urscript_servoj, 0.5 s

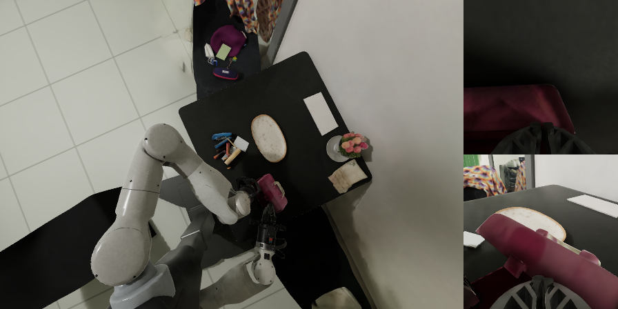R joints -101 -99 81 -107 -24 17 50, 405 68 111, 57 77 -30, 80 -60 -1, 0. L joints 21 -35 12 -121 55 -6 -67, 374 148 54, 41 2 -91, -6 100 0, 0. Camera 316 275 940, 4 6 -100, 91 -42 1
servoj([-1.7715, -1.7205, 1.4147, -1.8737, -0.4141, 0.2941, 0.8645]) # right
rq_move(255) # right
servoj([0.3697, -0.6023, 0.2068, -2.1113, 0.9648, -0.1025, -1.1660]) # left
rq_move(255) # left

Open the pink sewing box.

servoj([-1.6289, -1.7301, 1.4280, -1.7856, -0.4096, 0.3417, 0.8767]) # right
servoj([0.3715, -0.6029, 0.2068, -2.1105, 0.9666, -0.1018, -1.1658]) # left
